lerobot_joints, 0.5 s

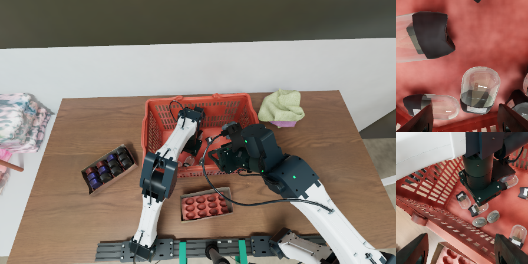R joints 35 76 86 -53 -12 16, 277 -13 334, 47 59 -66, 50 -79 -35, 54. L joints -25 134 117 -84 -1 1, 377 92 71, -17 10 -98, -42 -91 -2, 54. Camera 46 59 916, 46 -2 -89, -3 -100 0
{"right_j1.pos": 35.2, "right_j2.pos": 75.7, "right_j3.pos": 86.2, "right_j4.pos": -52.8, "right_j5.pos": -12.4, "right_j6.pos": 16.2, "right_grip.pos": 59, "left_j1.pos": -24.8, "left_j2.pos": 133.9, "left_j3.pos": 116.9, "left_j4.pos": -83.7, "left_j5.pos": -1.4, "left_j6.pos": 1.0, "left_grip.pos": 59}

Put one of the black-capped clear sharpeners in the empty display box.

{"right_j1.pos": 35.2, "right_j2.pos": 75.7, "right_j3.pos": 86.2, "right_j4.pos": -52.8, "right_j5.pos": -12.4, "right_j6.pos": 16.2, "right_grip.pos": 60, "left_j1.pos": -25.2, "left_j2.pos": 133.6, "left_j3.pos": 117.0, "left_j4.pos": -83.4, "left_j5.pos": 0.4, "left_j6.pos": 2.5, "left_grip.pos": 58}
